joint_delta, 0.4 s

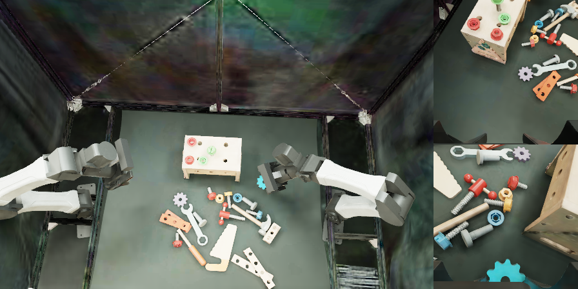R joints -22 68 37 -25 -27 -49, 107 -202 62, -12 66 -74, 92 35 17, 49. L joints 10 55 71 -70 0 0, 65 274 224, 19 -55 -81, -94 -34 0, 48. Camera -274 -38 1347, 38 1 -93, 2 -100 0

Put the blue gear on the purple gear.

R499498501499493497458 L500500500500500500501
